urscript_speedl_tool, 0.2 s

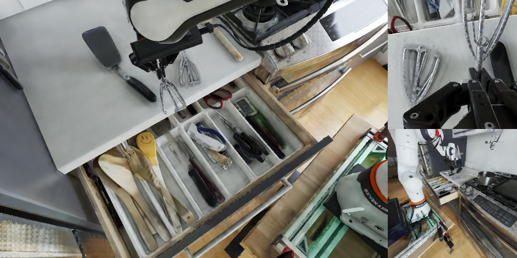R -89 520 432, 2 100 -3, -91 0 -43, 9. Camera 591, 0 89 45, 100 0 0

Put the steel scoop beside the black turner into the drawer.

speedl(in_tool([0.224, 0.040, 0.007, -0.01, 0.00, -0.18]), a=5)
rq_move(255)
